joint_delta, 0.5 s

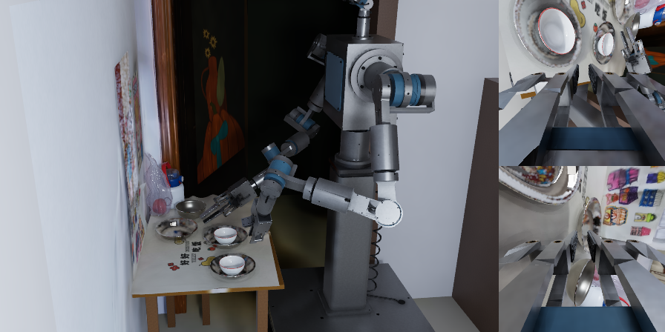R joints 116 -78 -146 -76 -23 39 -28, 536 -102 47, 85 21 -49, 47 11 87, 18. L joints -91 -64 110 -110 -60 78 -32, 390 223 125, 6 -66 -75, 7 -74 66, 18. Camera 569 1776 941, -10 -93 -34, -99 11 0

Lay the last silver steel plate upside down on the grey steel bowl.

R527461510591491457508482 L500500500500500500500501
